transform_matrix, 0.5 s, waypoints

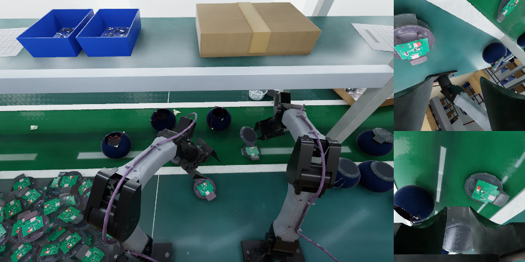R 459 -263 106, 38 1 -92, -89 -26 -37, 38. L 269 -21 142, 9 -58 -81, 59 -63 51, 81. Camera -83 44 799, 63 -2 -77, -3 -100 0
right matrix: 0.241 -0.892 0.382 0.459 -0.966 -0.257 0.008 -0.263 0.091 -0.372 -0.924 0.106; gripper: 0.038
left matrix: 0.805 0.586 0.090 0.269 0.521 -0.627 -0.579 -0.021 -0.283 0.513 -0.810 0.142; gripper: 0.081

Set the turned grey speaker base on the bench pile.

right matrix: 0.279 -0.812 0.513 0.423 -0.946 -0.140 0.293 -0.193 -0.167 -0.567 -0.807 0.149; gripper: 0.023
left matrix: 0.783 0.620 0.061 0.279 0.390 -0.412 -0.823 -0.030 -0.485 0.668 -0.564 0.186
